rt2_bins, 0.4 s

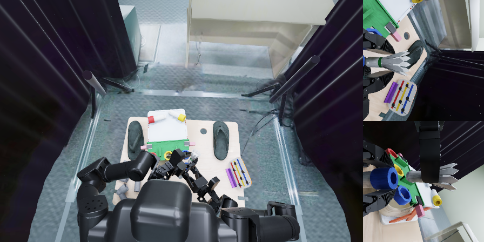R 284 -72 194, 78 60 -14, 46 -72 -52, 43. L 317 -104 270, 52 -65 -55, -73 -67 11, 35. Camera 58 -46 1233, 44 1 -90, 5 -100 1

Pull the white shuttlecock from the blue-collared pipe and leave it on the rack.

0 128 128 128 128 128 128 255 153 154 120 165 136 89 255
